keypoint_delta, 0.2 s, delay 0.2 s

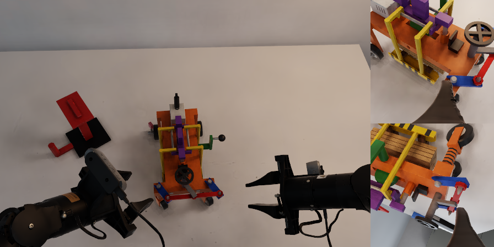R 139 645 239, -72 66 20, 9 38 -92, 34. L -93 598 233, 59 64 50, 64 2 -77, 61. Camera 813, 0 84 54, 100 0 0

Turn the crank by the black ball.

R500500500499498504500501496 L499503497503501492499504499
